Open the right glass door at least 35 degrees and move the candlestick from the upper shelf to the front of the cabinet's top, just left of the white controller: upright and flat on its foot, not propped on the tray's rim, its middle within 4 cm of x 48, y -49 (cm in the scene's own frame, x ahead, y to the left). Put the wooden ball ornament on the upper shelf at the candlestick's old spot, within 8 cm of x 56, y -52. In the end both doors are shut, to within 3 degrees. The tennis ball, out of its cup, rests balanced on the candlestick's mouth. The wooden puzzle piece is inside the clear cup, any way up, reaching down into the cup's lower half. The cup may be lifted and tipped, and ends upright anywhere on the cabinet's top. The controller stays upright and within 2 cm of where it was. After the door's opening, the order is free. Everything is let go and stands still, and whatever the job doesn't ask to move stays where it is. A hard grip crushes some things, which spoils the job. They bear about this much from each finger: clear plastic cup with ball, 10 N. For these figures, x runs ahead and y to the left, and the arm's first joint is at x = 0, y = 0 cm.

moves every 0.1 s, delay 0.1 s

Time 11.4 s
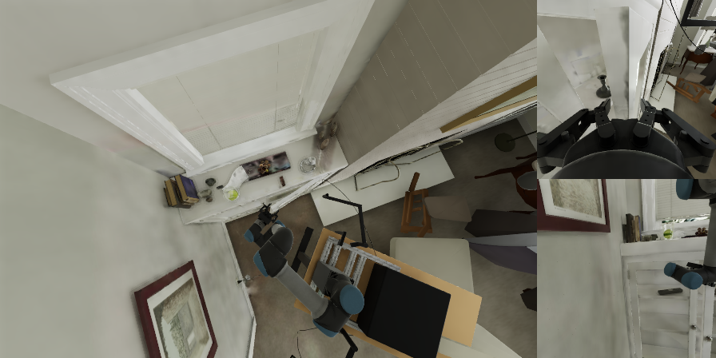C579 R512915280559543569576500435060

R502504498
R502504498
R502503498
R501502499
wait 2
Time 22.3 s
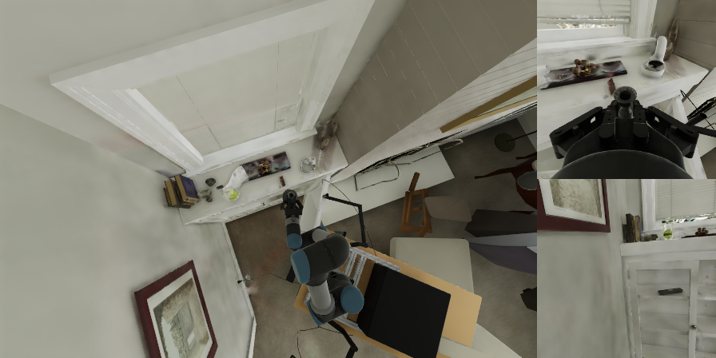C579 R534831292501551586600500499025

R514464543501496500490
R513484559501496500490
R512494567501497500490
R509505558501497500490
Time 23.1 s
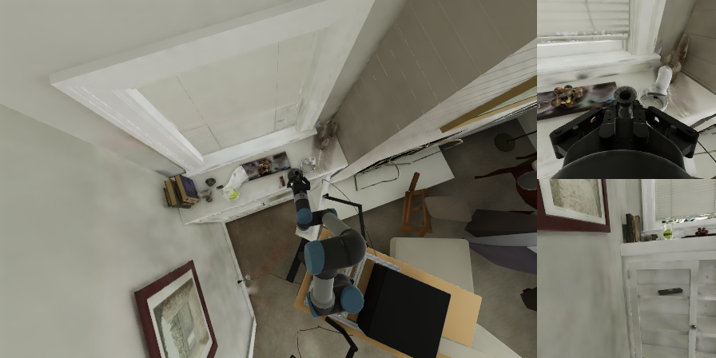C579 R542825323494550586600500507025

R500512502
R500505501
hold
hold
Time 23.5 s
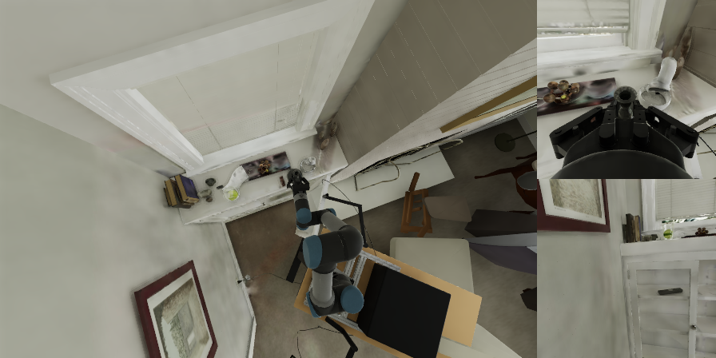C579 R542830323494550586600500507025

hold
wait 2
R500499501500499500535
R500499500500499500535
R500499500500500500535
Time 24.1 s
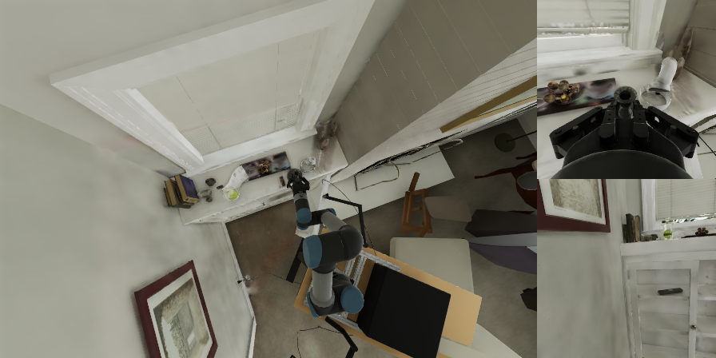C579 R542830323494550586600500507028

R500499500500500500527
R500499500500500500516
hold
hold
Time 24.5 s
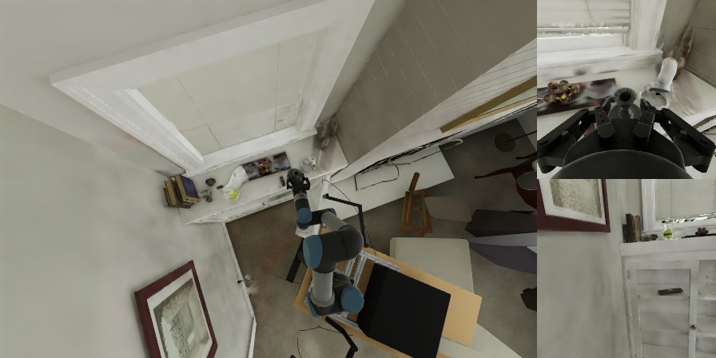C579 R542830323494550586600500507059

hold
R500492494
R501485488
R498470478499501500500
R494462472499502500500
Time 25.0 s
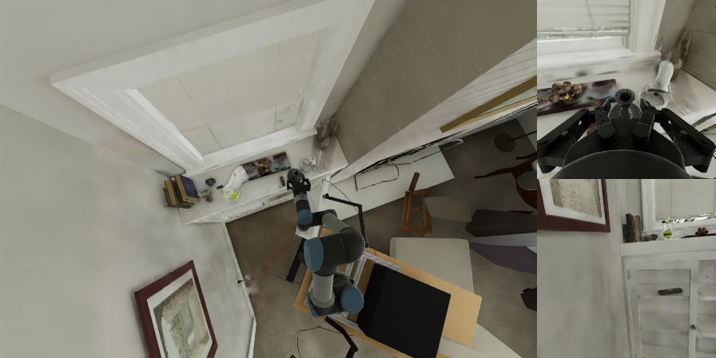C579 R542826321494550586600500507059

R473469480497507501500
R454484492496512501500
R435498504495517501526
R431502507494518501526
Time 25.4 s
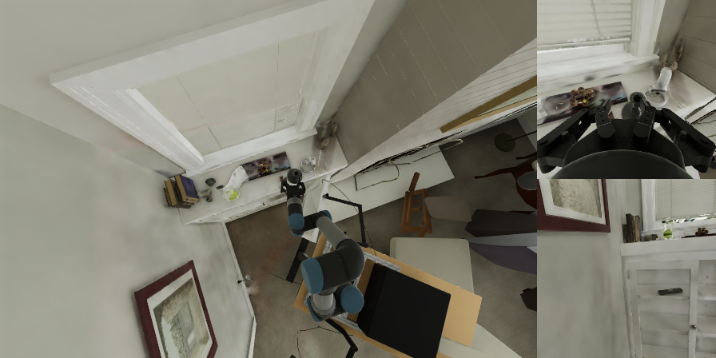C579 R531817315502554584600501497060

R427506510494519501525
R427507510493519501513
R430508510494518501500
R433508509494517501500
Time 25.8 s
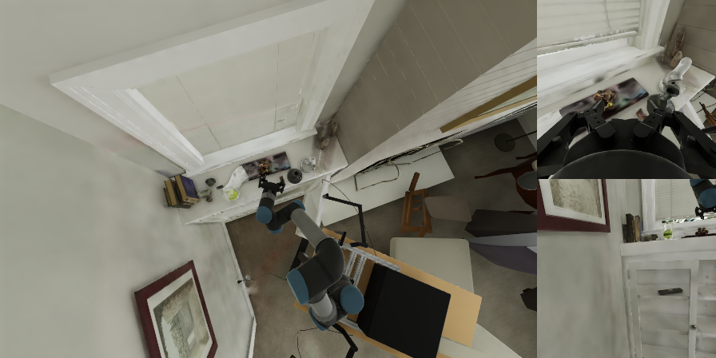C579 R505818319521560577596501473085

R449507507496513501500
R463506504497509500500
R484506502498504500500
R492505501
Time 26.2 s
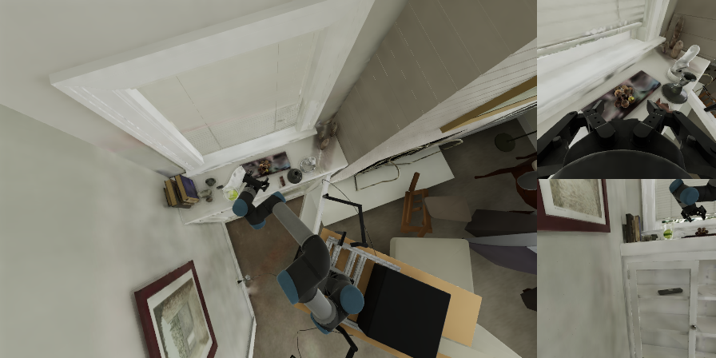C579 R488819321532564570591500458085

R499504500
R499503500
R500504500
R500503500
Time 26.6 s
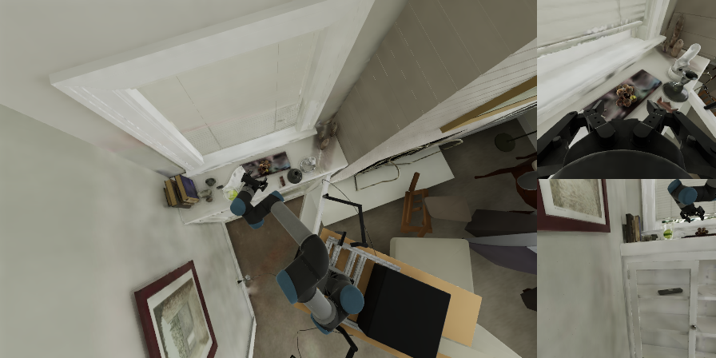C579 R487819321532565569591500458085

R500502500
hold
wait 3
R502505505
R505510509
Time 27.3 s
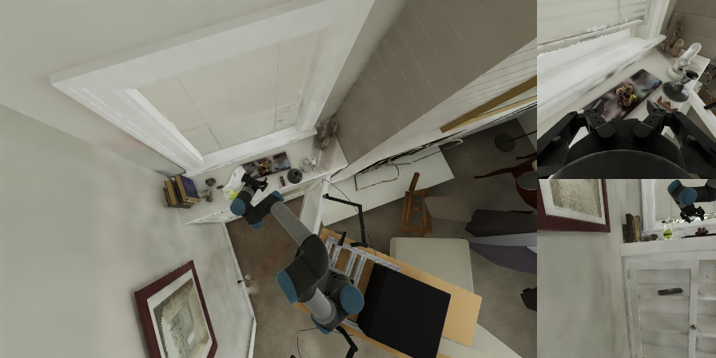C579 R487820321532565569591499458085

R510519518
R514523523500499500500
R514524525
R512521523
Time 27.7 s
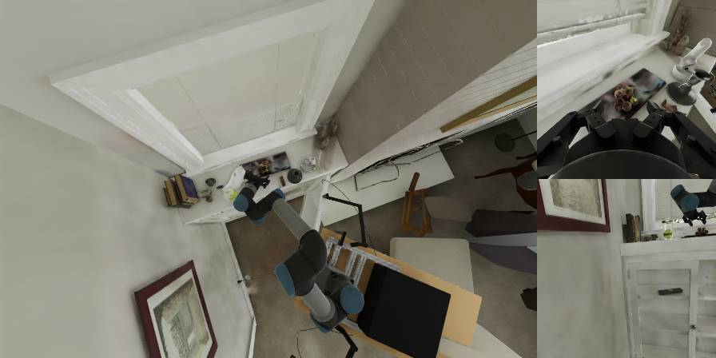C579 R491827327532565569591499458085

R511519522
R511519522
R510517519
R508515517
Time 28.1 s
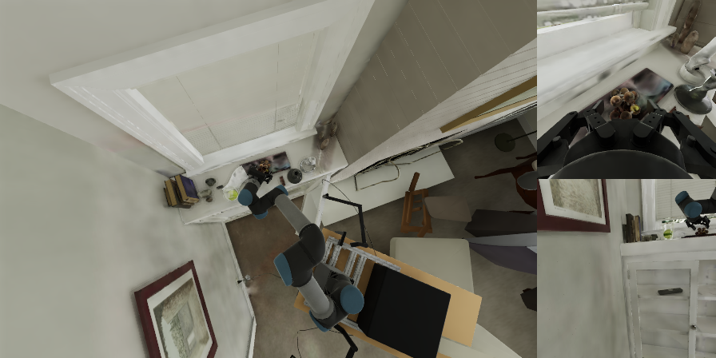C579 R494834335532565569591499459085

R505508510
R502503505
hold
hold
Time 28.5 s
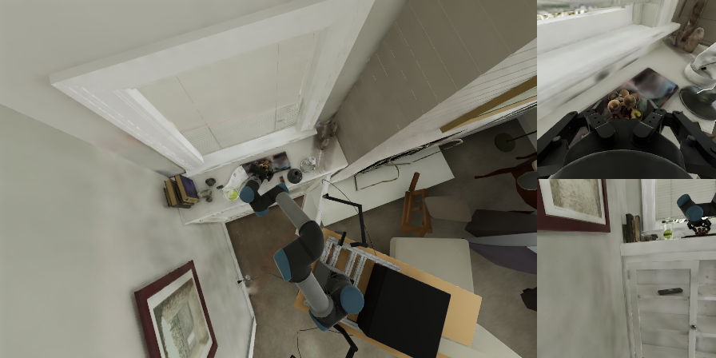C579 R496837338532565569591499459085

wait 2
R501500500500500500460
R501500500500500500460
R501500500500500500460
R500500500500500500460
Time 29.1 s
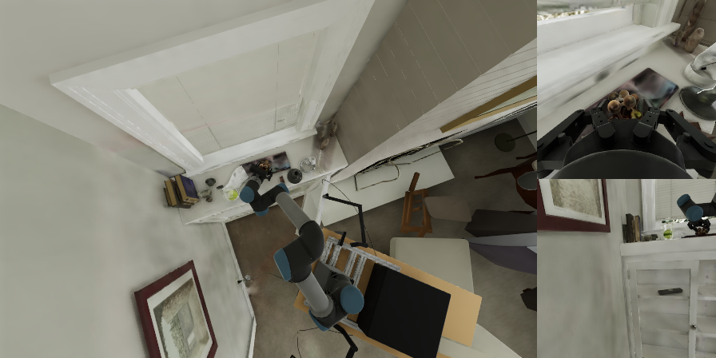C579 R496837338532565569591499459063

R500500500500500500460
R500500500500500500460
R500500500500500500460
R500491498500500500460
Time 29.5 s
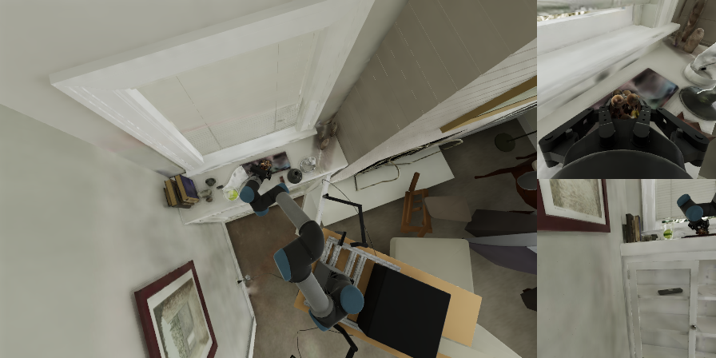C579 R496837338532565569591500459047

R499481497
R500467492
R501460488
R510467470501497500490
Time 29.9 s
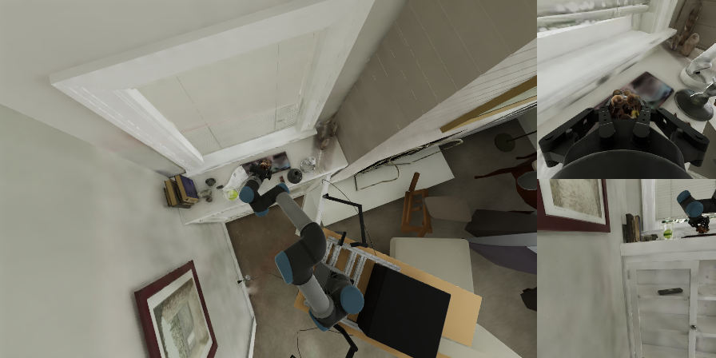C579 R496830337532565569591499459047

R517478455501495500490
R525491439501493500490
R527495435500493501490
R529499431500493501490
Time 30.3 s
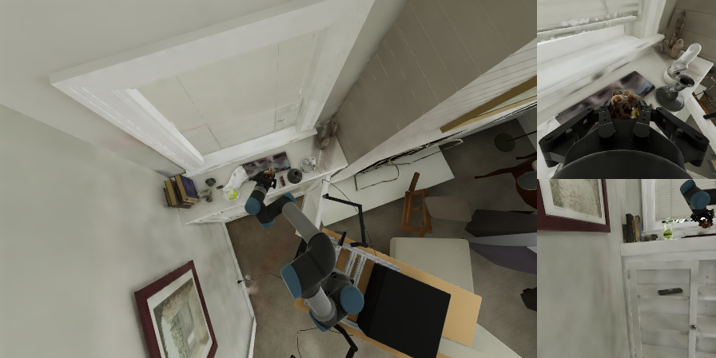C579 R503825320528565571593499464046

R529498431501493501490
R528503436501494500490
R526508441501494500490
R520524456500495500490
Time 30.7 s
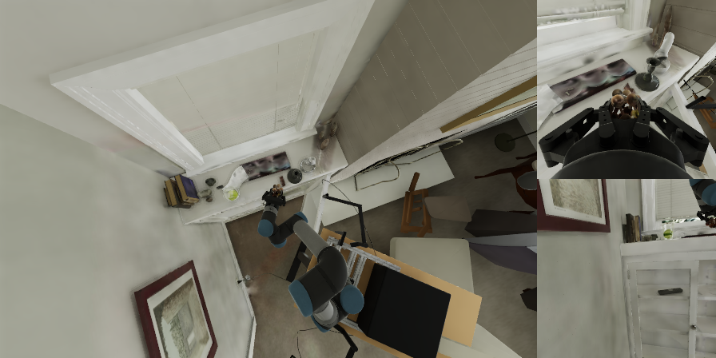C579 R514827296522565573596499472046

R516535467501495501490
R511553484501496501490
R509564493
R506573500500498500490
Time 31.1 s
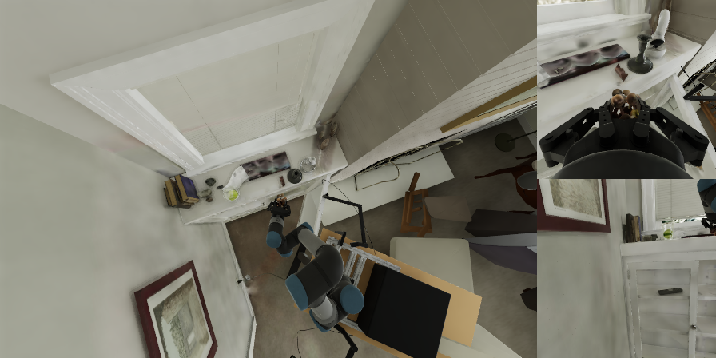C579 R520841285517565574597500477046

R505574501
R505575502500498500490
R505575503
R506575503500498500490
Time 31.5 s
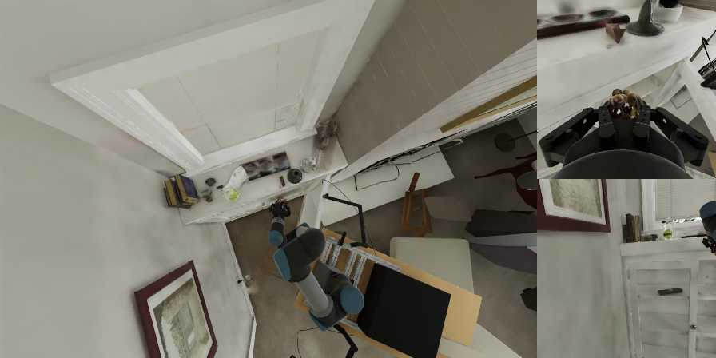C579 R522868285516565575598500479046

R505574504500498500490
R506575503
R505575503500498500490
R506575503
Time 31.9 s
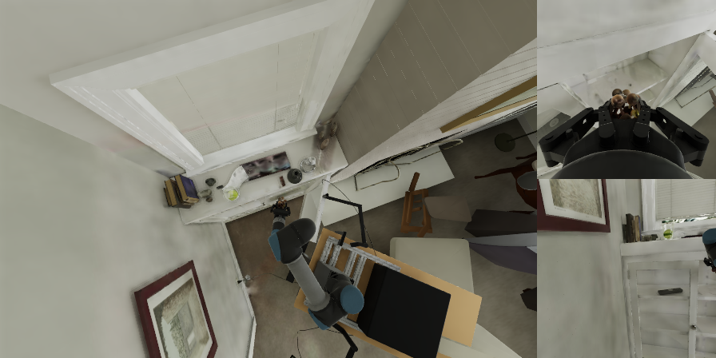C579 R524896286514565575598500482046

R505574504500498500490
R505566513501498500490
R505559522
R506543541501498500490
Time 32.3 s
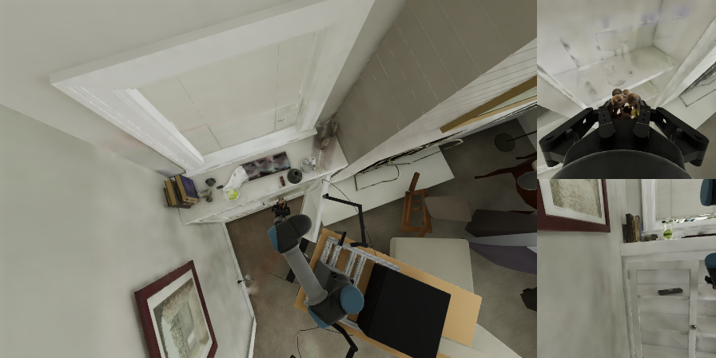C579 R526922289512565575599500484046

R506532554500497500490
R504519564
R501515566
R495510561500499500490
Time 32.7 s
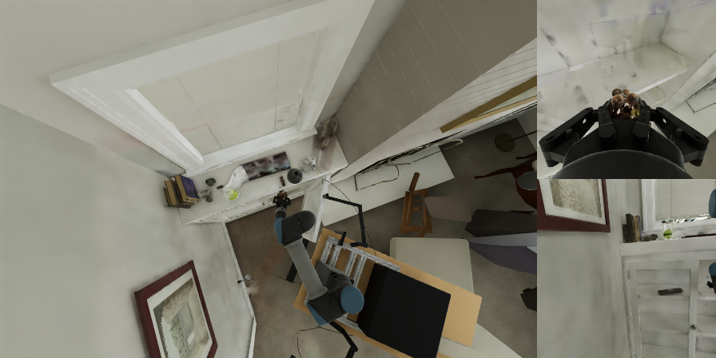C579 R527933308510565576599500487046

R491508556
R487506549
R486505548
R489506532
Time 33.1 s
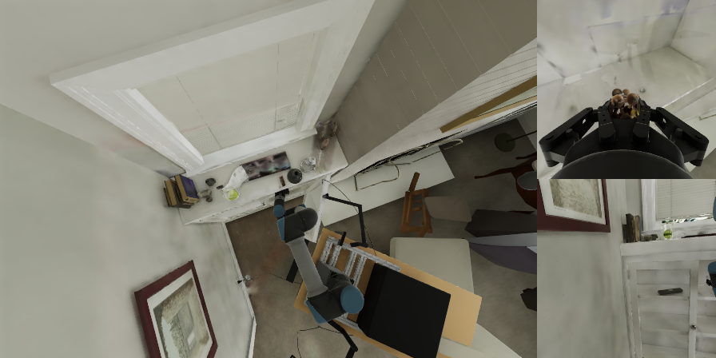C579 R524936328509565576599500488046

R494508519
R498510505
R499510503
R500507500
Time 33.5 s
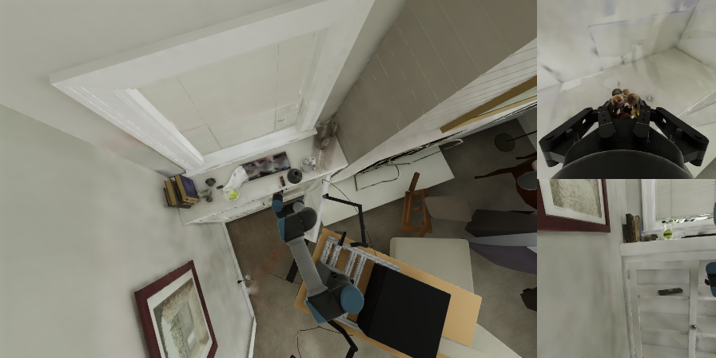C579 R522939335509565576599500488046

R500503500
hold
hold
hold
R500500500500500500539
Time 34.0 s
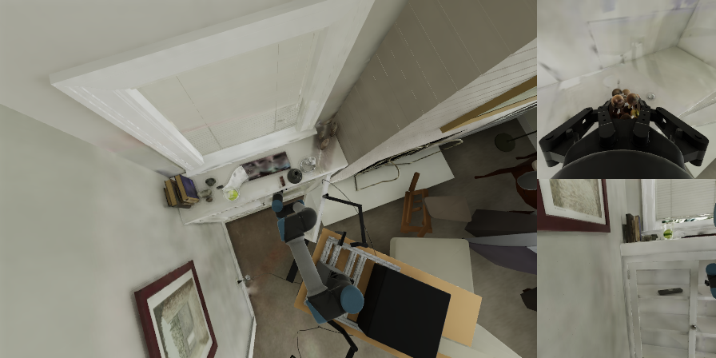C579 R522940335509565576599500488046

R500500500500500500539
R500500500500500500539
R500500500500500500533
R500500500500500500521
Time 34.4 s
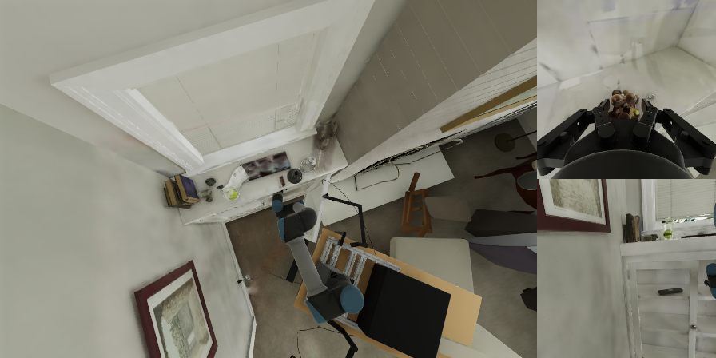C579 R522940335509565576599500488069

R500500500500500500510
hold
hold
R499494493
R498488486
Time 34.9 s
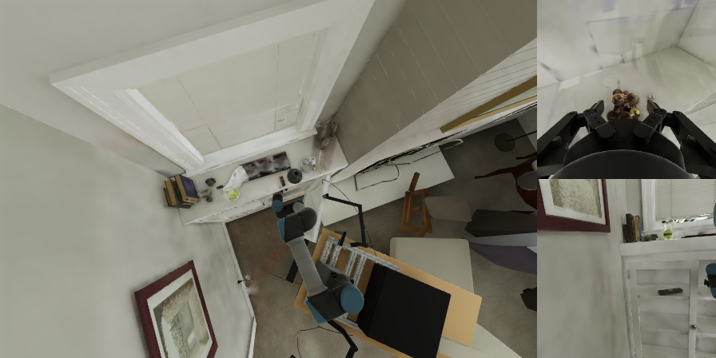C579 R522940335509565576599500488085

R503478468501500500500
R507471457
R515471444504501500500
R519476441505501499500
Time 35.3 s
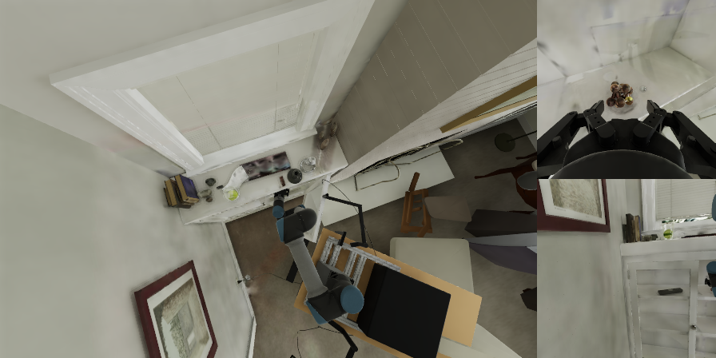C579 R524934322509565576599500488085

R511480435506504499500
R499480433505506499500
R494480431505509500500
R499482431505510499500
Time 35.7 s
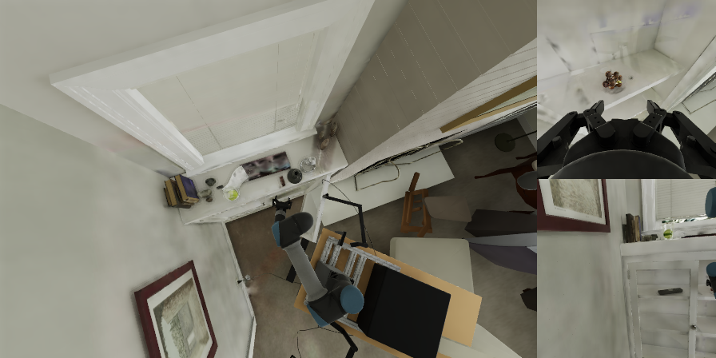C579 R528928298515560579598499482085

R507484430505512499500
R512486431504513499500
R517488430504513499500
R517488431504513499500
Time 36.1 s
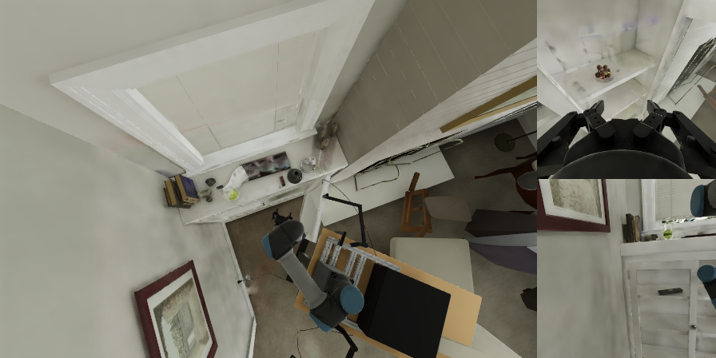C579 R531923272528555578595498467085

R518489430505514499500
R518489429504514499500
R518489429504514499500
R518489430504514499500
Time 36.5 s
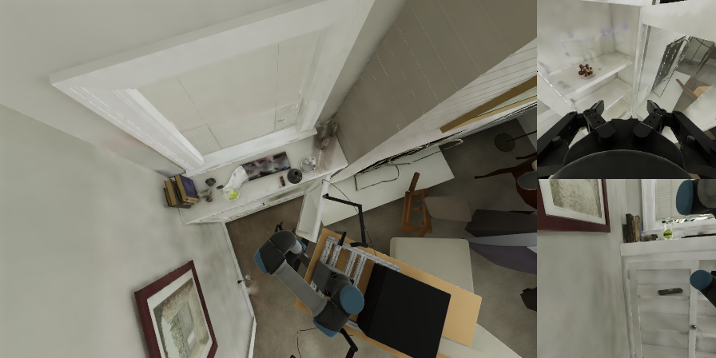C579 R538920246543551575587498451085

R521490435504514499500
R523490440504514499500
R535493461504514498500
R545496479504514499500
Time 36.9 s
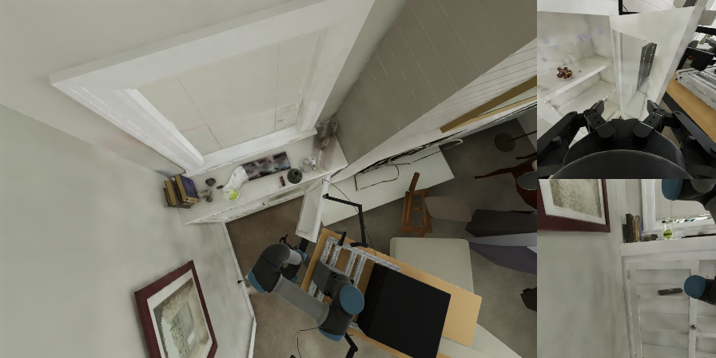C579 R547918222557547568577499436085

R557501502503513499500
R562503512502513499500
R556502522501509498500
R545501524500505499500
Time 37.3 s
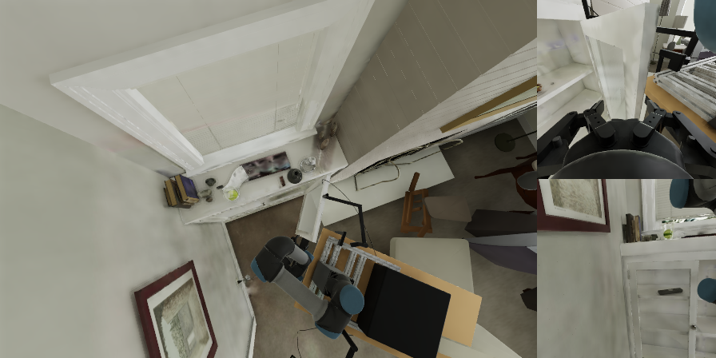C579 R566918222568543559565500424085

R531499523
R523500520
R512499511
R505500505
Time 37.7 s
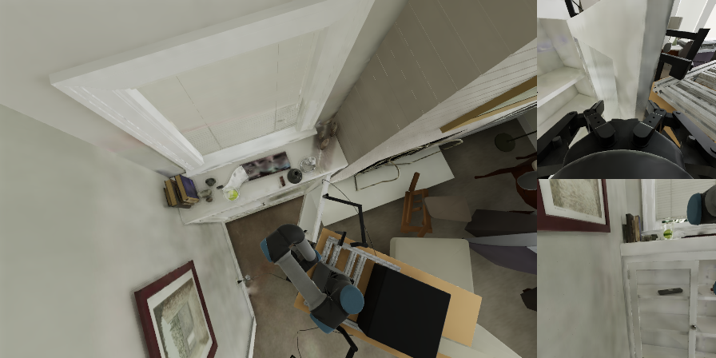C579 R578918230570543557564500423085

hold
hold
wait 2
R491500502
R482500505501498500500
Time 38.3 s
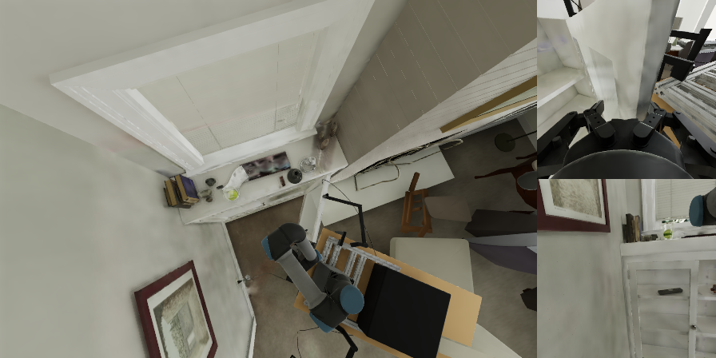C579 R578918231570543557563500423085

R462499511501494500500
R448499515501489500500
R437498520500487500500
R437498523500486500500
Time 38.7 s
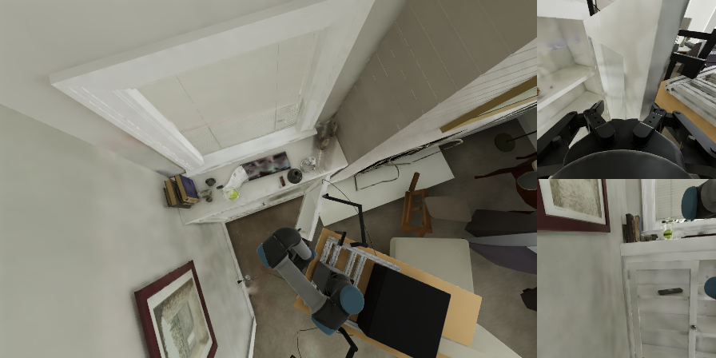C579 R565919234565543563570499428085

R438498526500485500500
R438498527501484501500
R439498529501481501500
R440499529500478501500
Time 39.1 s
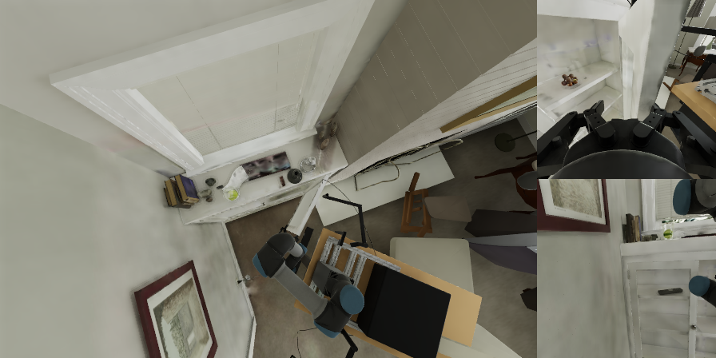C579 R543918243552543574582500443085

R442499532500475500500
R443499533500475500500
R446500537500475500500
R449500539500475500500
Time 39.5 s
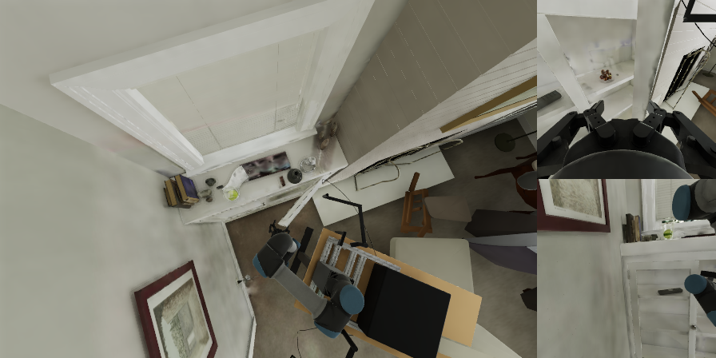C579 R522918255527543586595500470085

R452500544500472500500
R455500546500470499500
R463501544500472499500
R469500540500475500500
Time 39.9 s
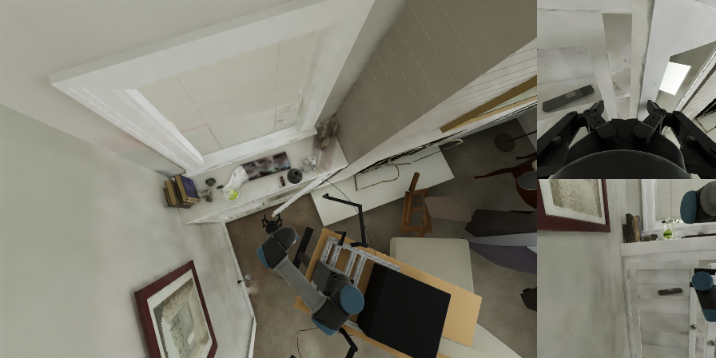C579 R505918271495543590600500505085

R477500534500480500500
R482500530500482500500
R486499527501486500500
R487499527500488500500
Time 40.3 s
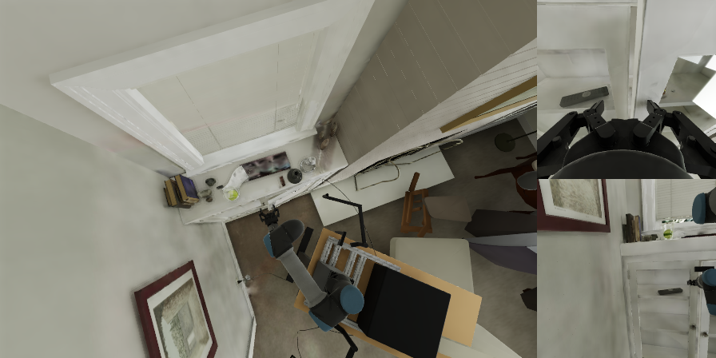C579 R497918283472543586595500531085

R490500521500493500500
R493500517500496500500
R495498513
R496499513500498500500
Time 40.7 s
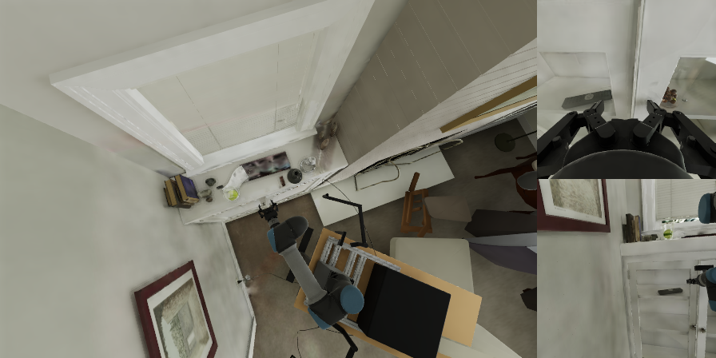C579 R493919290465543583592500539085

R497499508
R498498505
R499497502
R499497502
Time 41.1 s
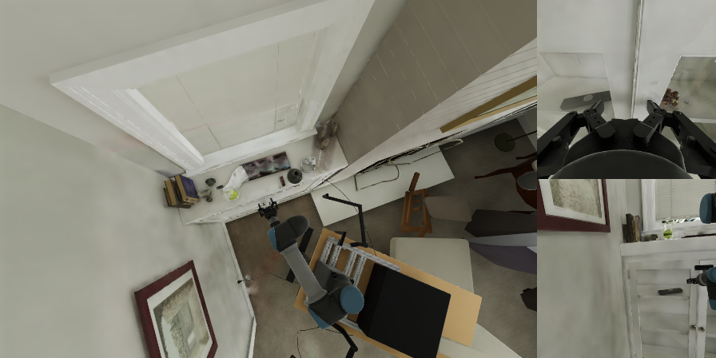C579 R493919292463543582591500541085

R499498502
R499499501
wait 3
R501494493
R503488485
R503473470
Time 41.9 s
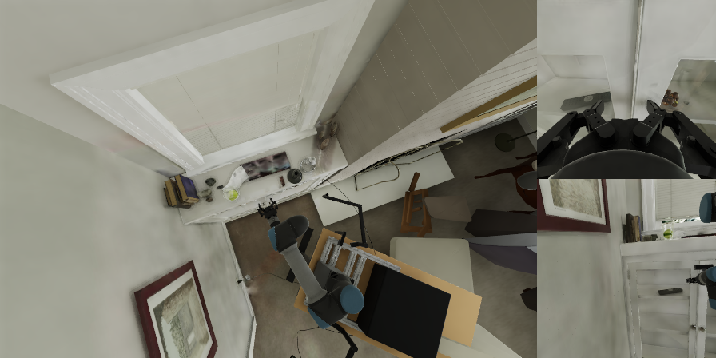C579 R493917292463543582591500541085

R501463461501501501500
R489450464503501501500
R478444474505502502500
R467438484507502502500
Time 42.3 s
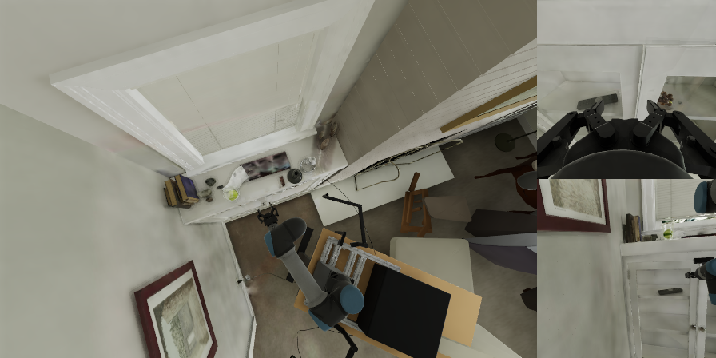C579 R491903280464541584592500540085

R463437487507502503500
R460436490507502503500
R460436490506502503500
R461436490507502503500
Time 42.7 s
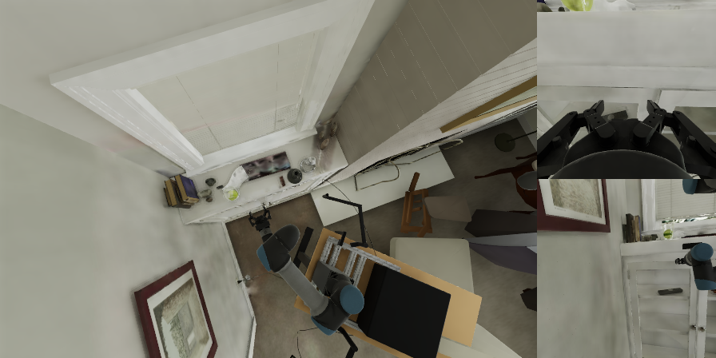C579 R478880276465532588593499537085

R461437489507502503500
R461437490507502503500
R460436491507503503500
R466437499506502503500
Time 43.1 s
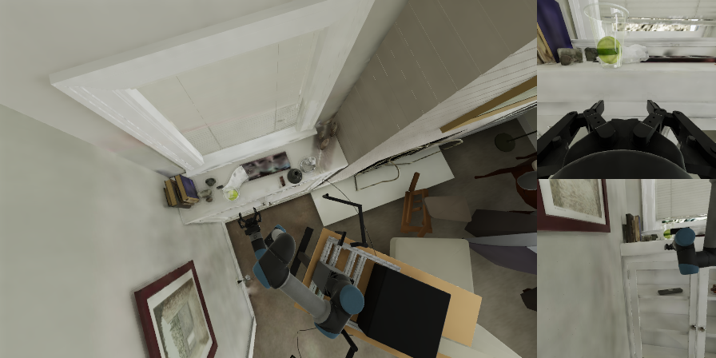C579 R464857273466523591594500534085

R472439506506502502500
R484454511504500502500
R490467511504500501500
R497485506
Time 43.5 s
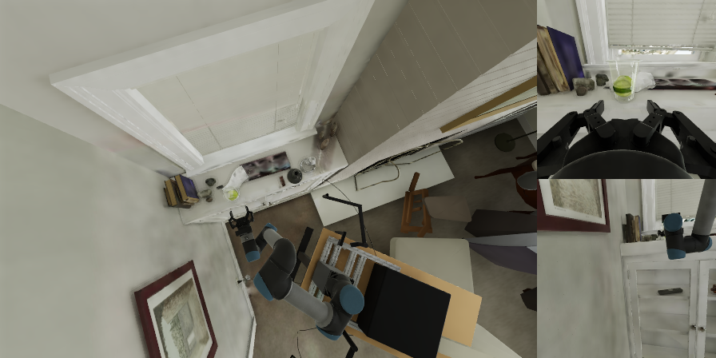C579 R455837275468515593594500533085

R498493503
hold
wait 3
R496502508
R493503517
